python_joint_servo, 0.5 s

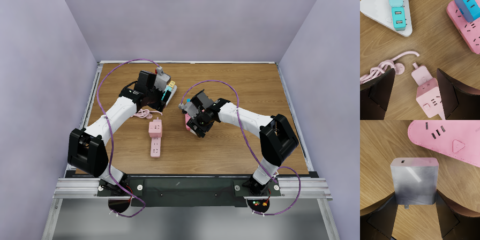R joints 41 98 70 -42 -6 -13, 258 -65 63, 16 30 -94, 83 -56 -4, 52. L joints -25 87 72 -31 4 9, 364 138 159, 57 -34 -74, -54 -84 -4, 63. Camera -155 34 940, 48 0 -88, 0 -100 0
right.servo_j([0.717, 1.709, 1.228, -0.733, -0.106, -0.225])
right.gripper.move(0.052)
left.servo_j([-0.436, 1.523, 1.249, -0.549, 0.069, 0.148])
left.gripper.move(0.063)

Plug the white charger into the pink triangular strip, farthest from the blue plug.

right.servo_j([0.659, 1.626, 1.312, -0.846, -0.500, -0.518])
right.gripper.move(0.012)
left.servo_j([-0.319, 1.211, 0.822, -0.202, 0.578, 0.177])
left.gripper.move(0.079)
